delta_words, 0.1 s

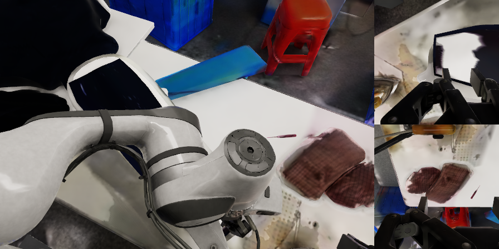R 324 540 66, 20 88 42, -90 -1 44, 89. L 75 676 161, -2 100 0, -60 -1 80, 36. Camera 932, 0 86 52, 100 0 0

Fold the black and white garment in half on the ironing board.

L right 13 down 51 near 27 tipright 1 open 1
